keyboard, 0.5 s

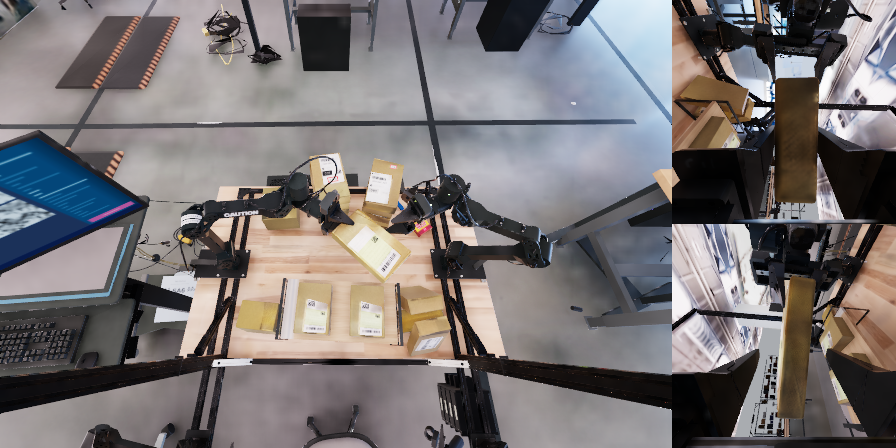R 159 656 306, -90 2 -43, -2 100 9, 79. L 37 665 308, 87 3 -50, 4 -100 1, 40. Camera 1051, -1 90 43, 100 1 0

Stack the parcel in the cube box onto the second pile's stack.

R> d6 f2 s9 k4 q4 l2 L> x18
